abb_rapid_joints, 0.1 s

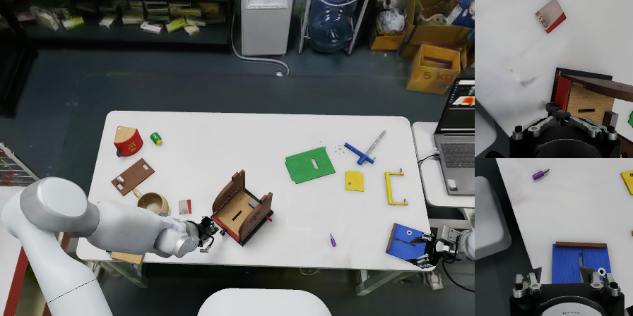R joints -15 7 -43 74 24 4 -56, 386 -526 66, 17 32 -93, 93 -35 5, 62. L joints -49 -61 126 -113 143 -15 6, 438 87 86, 35 -36 -86, 76 -42 49, 0. Camera 48 -13 1338, 46 3 -89, 3 -100 -2
T_ROB_R: MoveAbsJ [-14.8,6.6,-43.5,73.6,24.4,3.7,-56.1], vmax, fine, tool0;
T_ROB_R: g_MoveTo 61.7;
T_ROB_L: MoveAbsJ [-49.1,-60.9,126.4,-112.9,142.7,-14.5,6.4], vmax, fine, tool0;
T_ROB_L: g_MoveTo 0.0;

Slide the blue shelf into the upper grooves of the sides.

T_ROB_R: MoveAbsJ [-20.8,8.2,-34.8,70.7,22.9,3.2,-59.3], vmax, fine, tool0;
T_ROB_R: g_MoveTo 62.7;
